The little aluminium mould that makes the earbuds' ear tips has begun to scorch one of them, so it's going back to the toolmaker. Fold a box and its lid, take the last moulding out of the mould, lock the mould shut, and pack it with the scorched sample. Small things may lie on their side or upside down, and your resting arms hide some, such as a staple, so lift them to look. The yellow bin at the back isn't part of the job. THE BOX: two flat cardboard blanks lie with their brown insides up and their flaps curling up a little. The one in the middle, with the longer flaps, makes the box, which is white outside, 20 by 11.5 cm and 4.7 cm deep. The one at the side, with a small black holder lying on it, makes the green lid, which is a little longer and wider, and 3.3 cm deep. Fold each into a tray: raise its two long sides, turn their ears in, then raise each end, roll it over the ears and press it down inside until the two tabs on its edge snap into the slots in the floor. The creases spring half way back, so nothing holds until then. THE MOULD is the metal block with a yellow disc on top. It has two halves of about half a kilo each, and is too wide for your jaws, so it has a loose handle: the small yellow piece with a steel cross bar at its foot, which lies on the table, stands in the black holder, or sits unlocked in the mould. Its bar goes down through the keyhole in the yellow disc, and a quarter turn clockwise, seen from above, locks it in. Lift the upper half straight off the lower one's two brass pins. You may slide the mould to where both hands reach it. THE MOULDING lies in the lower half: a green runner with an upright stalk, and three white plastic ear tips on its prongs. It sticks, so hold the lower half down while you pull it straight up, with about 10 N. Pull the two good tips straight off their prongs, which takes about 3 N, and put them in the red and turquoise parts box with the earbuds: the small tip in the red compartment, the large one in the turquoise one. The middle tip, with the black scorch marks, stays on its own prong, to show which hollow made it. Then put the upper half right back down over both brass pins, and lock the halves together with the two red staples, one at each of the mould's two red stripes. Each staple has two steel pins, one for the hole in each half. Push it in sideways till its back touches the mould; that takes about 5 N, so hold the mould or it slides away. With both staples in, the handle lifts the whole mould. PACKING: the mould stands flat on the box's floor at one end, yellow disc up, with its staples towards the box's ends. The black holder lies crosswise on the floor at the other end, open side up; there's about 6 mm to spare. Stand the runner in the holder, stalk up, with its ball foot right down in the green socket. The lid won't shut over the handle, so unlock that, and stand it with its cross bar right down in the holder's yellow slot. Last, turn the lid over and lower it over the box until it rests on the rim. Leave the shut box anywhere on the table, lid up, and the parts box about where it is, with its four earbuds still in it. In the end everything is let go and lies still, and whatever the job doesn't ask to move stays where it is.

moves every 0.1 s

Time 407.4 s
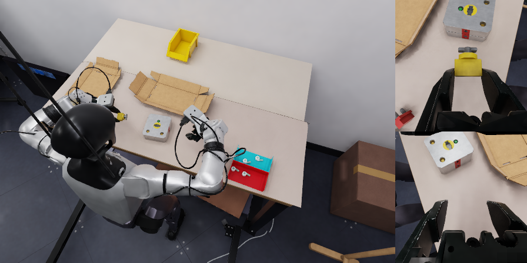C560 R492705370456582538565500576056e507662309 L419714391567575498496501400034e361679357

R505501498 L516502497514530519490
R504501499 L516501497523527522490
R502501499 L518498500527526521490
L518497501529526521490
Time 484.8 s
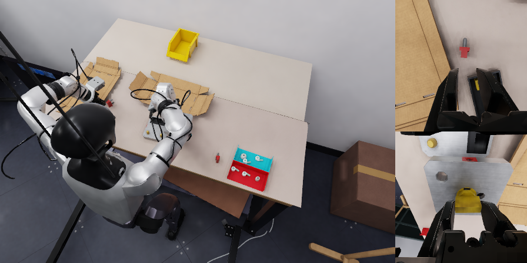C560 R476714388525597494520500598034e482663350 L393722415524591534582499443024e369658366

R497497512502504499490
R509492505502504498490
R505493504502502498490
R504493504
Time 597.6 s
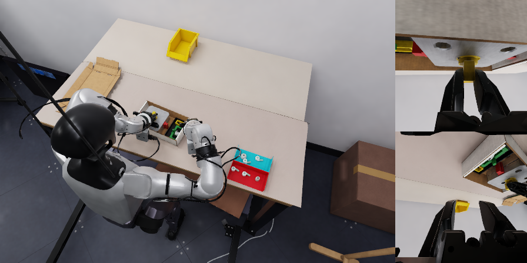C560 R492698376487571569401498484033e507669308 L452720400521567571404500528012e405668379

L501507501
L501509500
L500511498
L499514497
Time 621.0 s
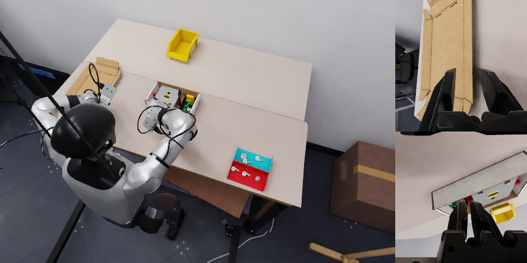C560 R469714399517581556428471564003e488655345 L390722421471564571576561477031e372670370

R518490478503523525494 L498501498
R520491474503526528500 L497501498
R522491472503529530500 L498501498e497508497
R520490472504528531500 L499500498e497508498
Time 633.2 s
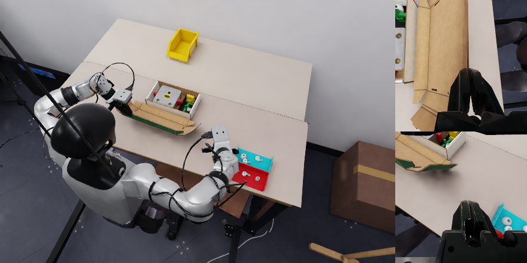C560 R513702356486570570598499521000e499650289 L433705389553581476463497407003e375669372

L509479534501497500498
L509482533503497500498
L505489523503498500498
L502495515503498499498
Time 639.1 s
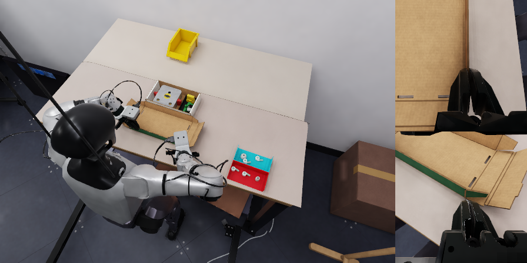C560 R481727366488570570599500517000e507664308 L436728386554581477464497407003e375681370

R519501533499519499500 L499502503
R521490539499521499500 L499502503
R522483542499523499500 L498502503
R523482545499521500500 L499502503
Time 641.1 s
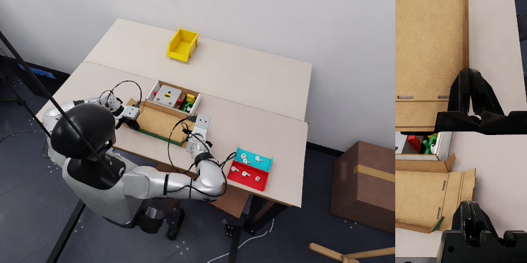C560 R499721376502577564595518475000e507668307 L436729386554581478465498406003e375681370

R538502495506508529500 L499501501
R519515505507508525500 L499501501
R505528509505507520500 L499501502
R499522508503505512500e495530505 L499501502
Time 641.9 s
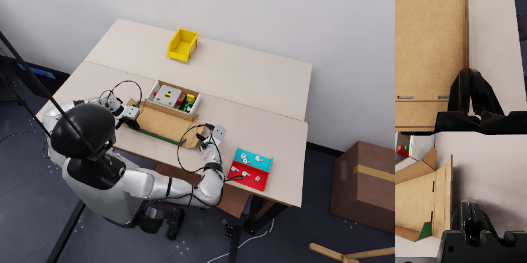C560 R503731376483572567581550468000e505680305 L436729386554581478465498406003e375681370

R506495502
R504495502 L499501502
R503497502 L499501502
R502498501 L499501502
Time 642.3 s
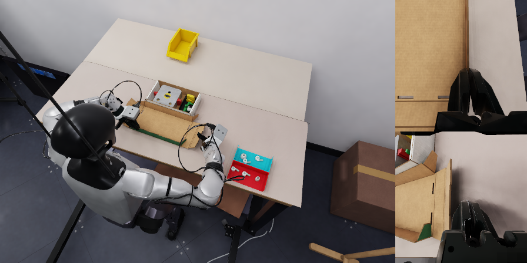C560 R504730376483571568581549468000e505679304 L436729386554581478465498406003e375681370

R502499501 L499501501
L499501501
L499501501
L499501502
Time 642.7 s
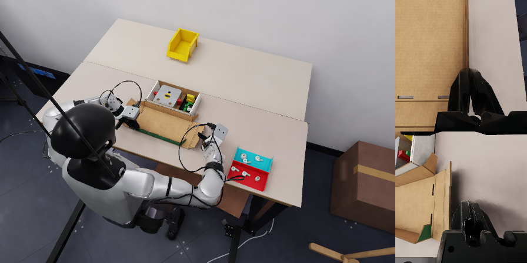C560 R504730377484571569581549468000e506679305 L436729386554581478465498406003e375681370

L499501502
R508491512501495490500 L499501502
R517481524502489479500 L499501502
R516479537502486472500 L499501501
R510487539500485471500 L499501501
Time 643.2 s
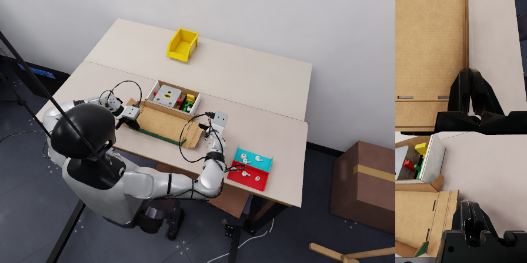C560 R508722388492570571594530482000e505677313 L436729386554581478465498406003e375681370

R502492545500485471500 L499501502
R500493547500486470500 L499501502
R492499542499491479500 L499501502
R488504535498496488500 L499501501
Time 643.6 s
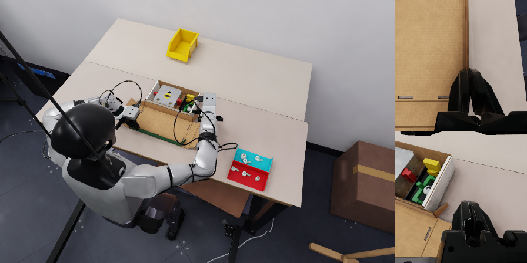C560 R505718405500569572600502498000e501678328 L436729386554581478465498406003e375681370

R483510529498499495500 L499501502
R481510527499500497500
R487515517 L499501501
R493519509 L499501501
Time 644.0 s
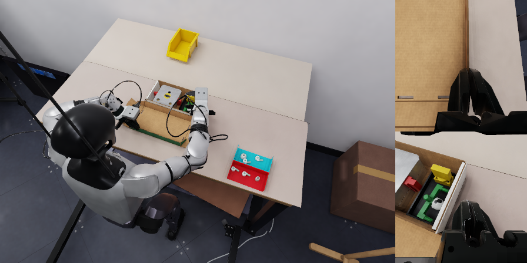C560 R499722413502570572600500498000e496680336 L436729386554581478465498406003e375681370

R497519500 L499501501
R496520495 L499501502
R495512488 L499501502
R493504484 L499501502
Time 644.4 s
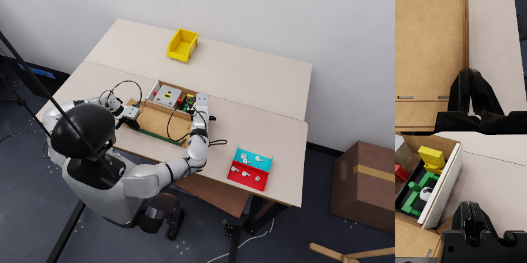C560 R501729409505570571600498495000e496683334 L436729386554581478465498406003e375681370

R488498481500500500500 L499501501
R485496480500504501500e508510478 L499501501
R481496479499507502500e505513479 L499501501
R481494480500508501500 L499501502
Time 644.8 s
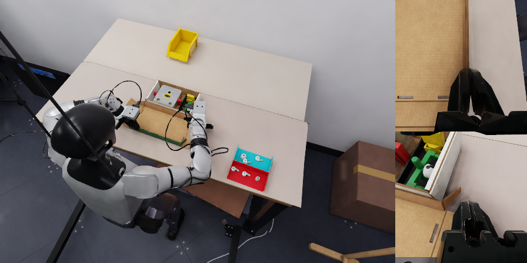C560 R499730401509572568599498489000e499686326 L436729386554581478465498406003e375681370

R481490483500507501500 L499501502
R478492484500506501500 L499501502
R477490488500503501500 L499501502
R478488492
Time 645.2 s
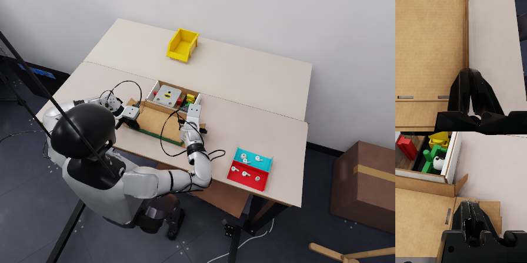C560 R495728395516573567598497480000e500689322 L436729386554581478465498406003e375681370

R485480487 L499501501
R492474479 L499501501
R499474467501498504500 L499501501
R499478461502498508500 L499501502
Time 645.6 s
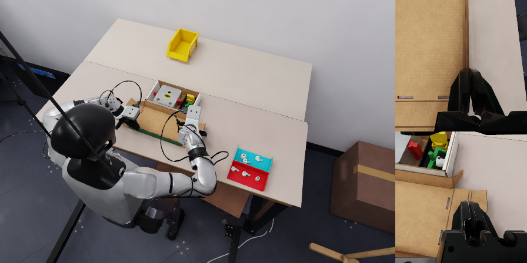C560 R495721386517574566598498478000e503685314 L436729386554581478465498406003e375681370

R516485466503501519500 L499501502
R528487478505504528500 L499501502
R534498488505506532500e500496480 L499501501
R533509491504508531500e497508492
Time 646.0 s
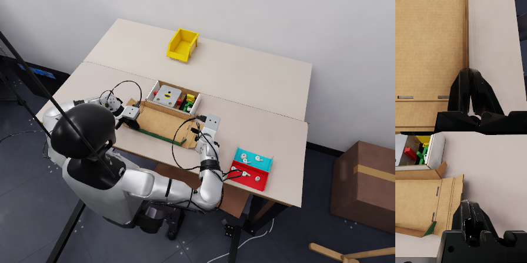C560 R504719377497574567592528474000e505679303 L436729386554581478465498406003e375681370

R513527497502507527500 L499501501
R501541500500506521500 L499501502
R492534501500503513500 L499501502
R497518499499501505500 L499501502
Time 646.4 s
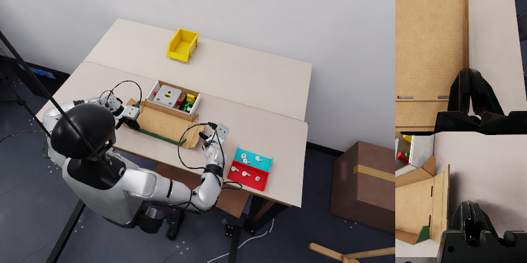C560 R506729377485571568582548468000e503686304 L436729386554581478465498406003e375681370

R499504499 L499501501
R498504498 L499501501
R497502499 L499501501
R497502500 L499501502
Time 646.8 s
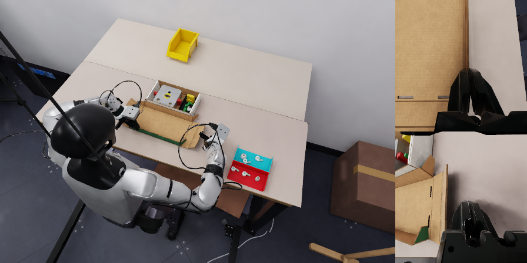C560 R506730377484571569581549468000e503686304 L436729386554581478465498406003e375681370

R498502500 L499501502
R498501500 L499501502
L499501501
L499501501
hold
R505493507501497493500 L499501502
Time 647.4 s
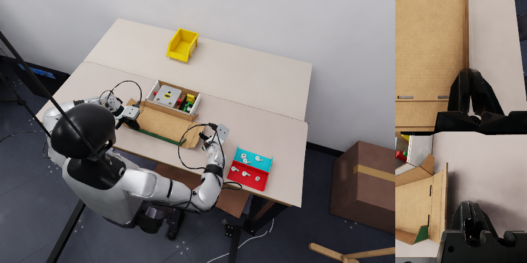C560 R506730377484571568582548469000e503686305 L436729386554581478465498406003e375681370

R510486515502493487500 L499501502
R513483520502491482500 L499501502
R515486519501491481500
R511489523500491480500 L499501501
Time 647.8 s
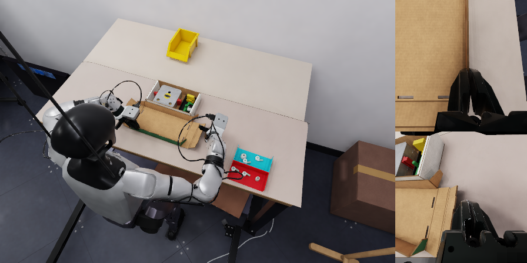C560 R508723385490571570593532480000e504684311 L436729386554581478465498406003e375681370

R507490528500491480500
R503492531500491481500 L499501501
R502494531500491481500 L499501502
R499496531500492482500 L499501502
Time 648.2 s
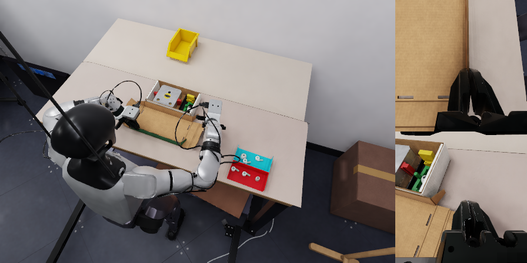C560 R508719397497570571599511493000e503682321 L436729386554581478465498406003e375681370

R497496532501493483500 L499501502
R491500531500496489500 L499501501
R486502529500499494500 L499501501
R484506526
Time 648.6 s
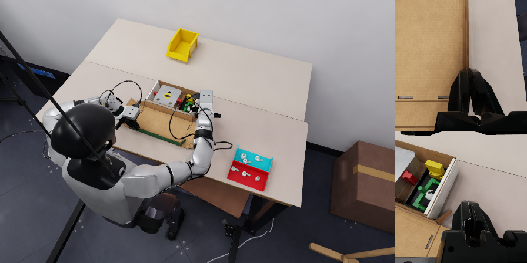C560 R503719408500570571600501499000e498682331 L436729386554581478465498406003e375681370

R486506522 L499501502
R491505515 L499501502
R497508508 L499501502
R499510504 L499501501
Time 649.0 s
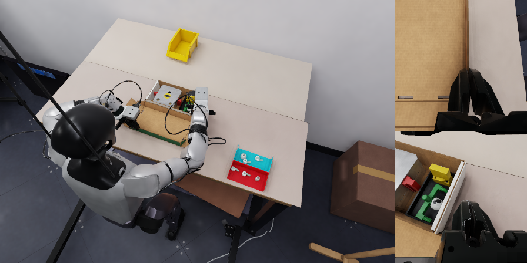C560 R499722413502570571600500497000e494683336 L436729386554581478465498406003e375681370

R499510503
R499508501
R500508500 L499501502
R499507501 L499501502
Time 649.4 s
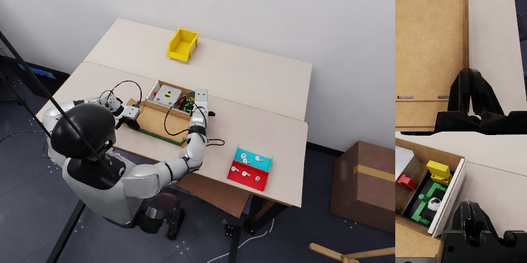C560 R499725413503570572600499497000e493684337 L436729386554581478465498406003e375681370

R498509501 L499501502
R498509501 L499501501
R499509500 L499501502
R499507500 L499501501
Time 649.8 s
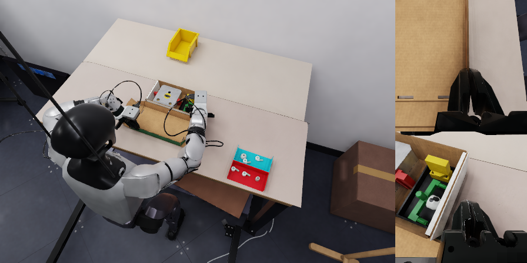C560 R499728413503570572600499497000e492685337 L436729386554581478465498406003e375681370

R499504500 L499501501
R499502501 L499501501
L499501502
L499501502
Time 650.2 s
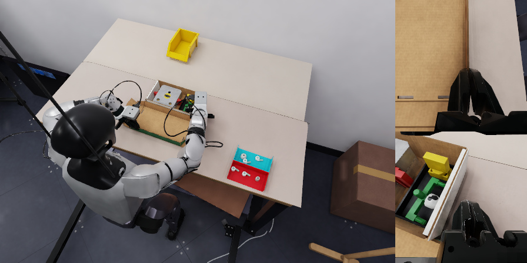C560 R499729413503570571600499497000e492685337 L436729386554581478465498406003e375681370

L499501502
L499501501
L499501501
hold
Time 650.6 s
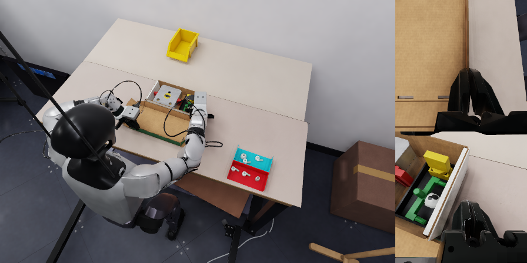C560 R499729413503570571600499497000e492686337 L436729386554581478465498406003e375681370

L499501502
L499501502
L499501502
hold
L499501501
L499501501
R499500493 L499501502
R498500487 L499501502
R494499481 L499501501
R491498481500500502500
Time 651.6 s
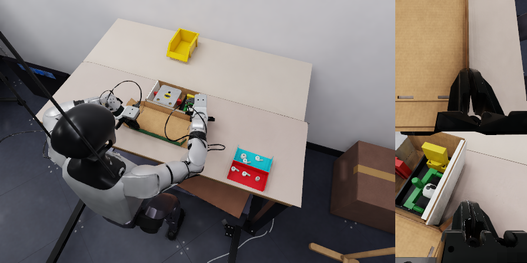C560 R499729408505570571600497497000e495687333 L436729386554581478465498406003e375681370

R490497480499504502500 L499501501
R490496479499508502500 L499501502
R489495478499509502500 L499501502
R489494478499509501500 L499501502
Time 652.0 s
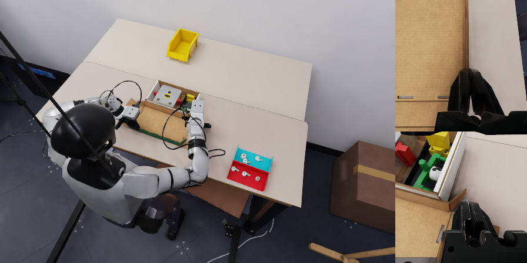C560 R497729401510572569599497488000e497690326 L436729386554581478465498406003e375681370

R487494480500508501500 L499501501
R486495482500506501500
R485495488501504501500 L499501501
R483495493 L499501502
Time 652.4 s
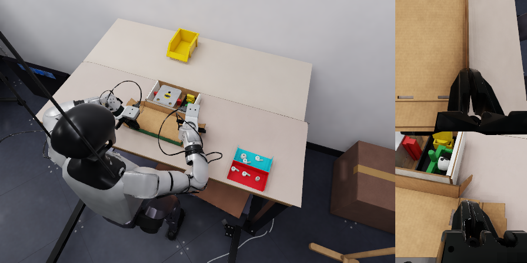C560 R492728396515572567598497481000e497693322 L436729386554581478465498406003e375681370

R488497496 L499501502
R493499497 L499501502
R499489493
R499478488
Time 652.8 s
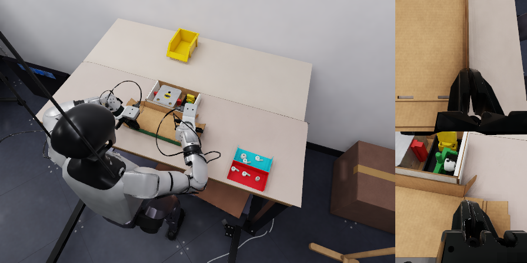C560 R491726395516572568598497480000e497693321 L436729386554581478465498406003e375681370

R499474476
R499477467
R498486474
R504488478501499506500 L499501501
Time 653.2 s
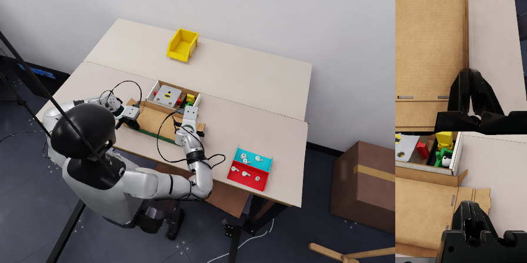C560 R492719386515572567598498480000e501690314 L436729386554581478465498406003e375681370

R512492477501501510500
R524494477501503515500e506493470 L499501501
R526493484502504519500e503494477 L499501502
R533494487502505521500 L499501502
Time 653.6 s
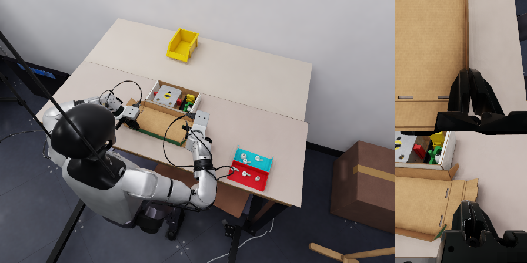C560 R497718380506573568597512479000e502688306 L436729386554581478465498406003e375681370

R538497485500506521500 L499501502
R528508488501506521500 L499501501
R518518491500506520500
R510517494500505513500
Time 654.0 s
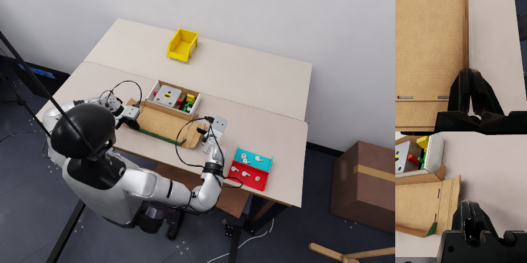C560 R507720377490573568589538472000e503686303 L436729386554581478465498406003e375681370

R505516496500504508500 L499501502
R499516497499503506500 L499501502
R498518497499503506500 L499501501
R499516497499502504500
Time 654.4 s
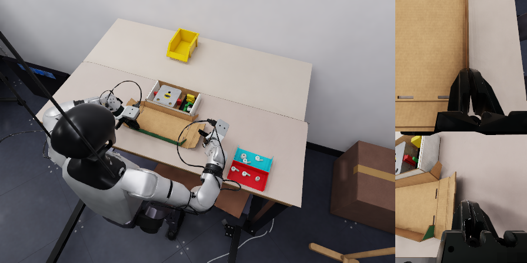C560 R506725378487571569585544470000e502689304 L436729386554581478465498406003e375681370

R500513497499502504500
R500512496499502503500 L499501502
R500511496499502503500 L499501502
R500510496499501503500 L499501502
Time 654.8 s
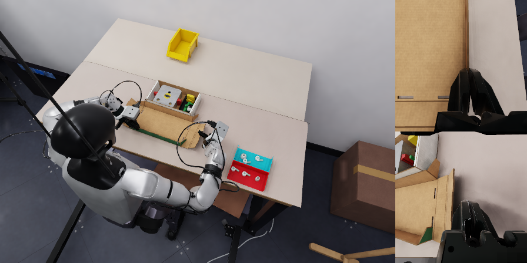C560 R505728378485571569583547470000e501690304 L436729386554581478465498406003e375681370

R500511496498501503500
R500509496498501502500
R501504497 L499501501
R502501497
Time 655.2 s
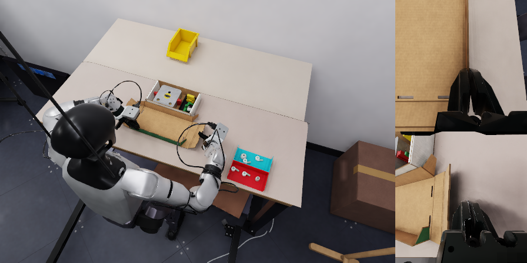C560 R505730378484571568582548469000e501691305 L436729386554581478465498406003e375681370

R502501497
R502501497 L499501502
R501501497 L499501502
R501501497 L499501501
R501501497 L499501501
hold
L499501502
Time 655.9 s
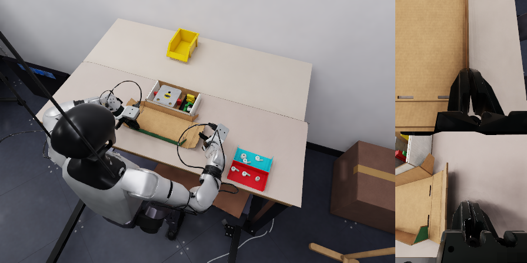C560 R505730377484572568582548468000e501691305 L436729386554581478465498406003e375681370

L499501502
L499501502
hold
R503495506502495495500
R507490511503489489500 L499501502
R511488514503486484500
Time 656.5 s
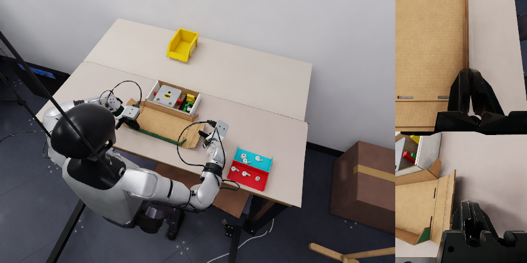C560 R506727380483570569587544477000e502689306 L436729386554581478465498406003e375681370

R513491513502486482500 L499501501
R511493515502486483500
R510492519503486482500
R506493525502486482500 L499501502
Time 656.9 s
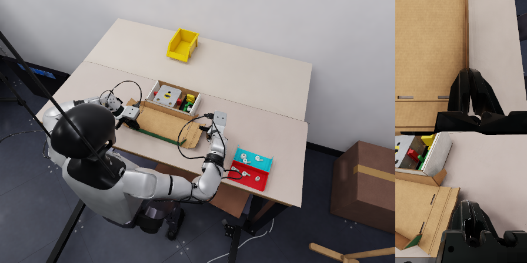C560 R509723386485570570596526495000e503685313 L436729386554581478465498406003e375681370

R503493531502486482500 L499501502
R499495535502486482500
R498498535502486482500 L499501501
R493501534501489486500
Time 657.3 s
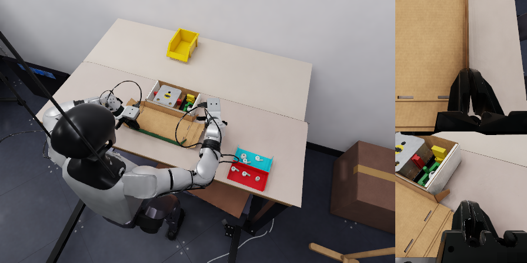C560 R507719399486569571599507513000e501683324 L436729386554581478465498406003e375681370

R488503533500492489500 L499501501
R483505528499496493500 L499501502
R483506524499499496500 L499501502
R487505518 L499501501
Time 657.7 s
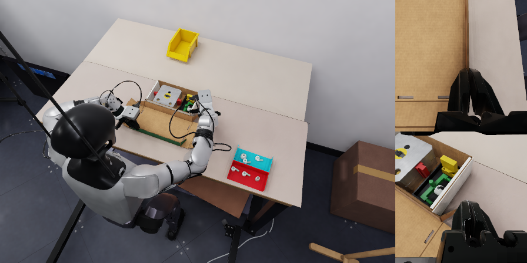C560 R500721408485569571598501519000e496683333 L436729386554581478465498406003e375681370

R490508514
R493509510
R493509509 L499501502
R496504507 L499501502
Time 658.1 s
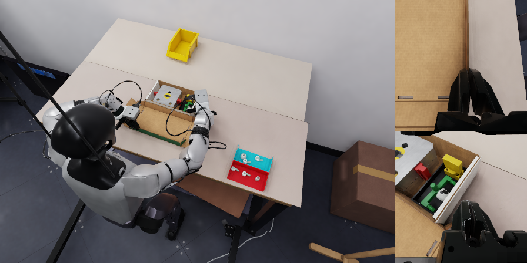C560 R497724411486570570598502518000e493684336 L436729386554581478465498406003e375681370

R498504505 L499501502
R498505504 L499501501
R497506504 L499501501
R497508503 L499501501
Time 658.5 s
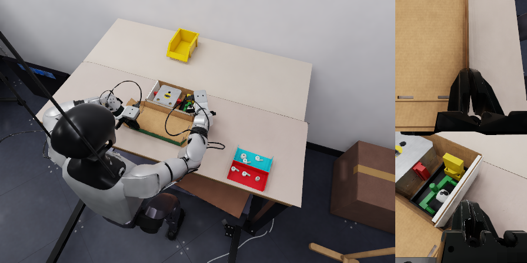C560 R497726412486569571598501518000e492685337 L436729386554581478465498406003e375681370

R498508502 L499501502
R498508501 L499501502
R499506501 L499501501
R499504501
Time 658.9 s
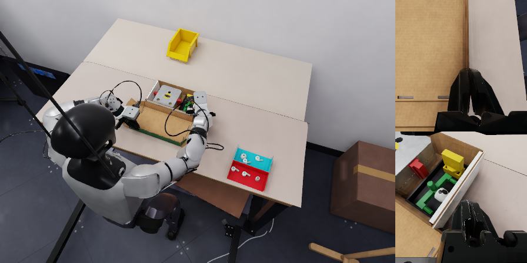C560 R497728412487569571598501517000e491685338 L436729386554581478465498406003e375681370

R499502501
R498501501 L499501502
R498501501 L499501502
R498501501 L499501502
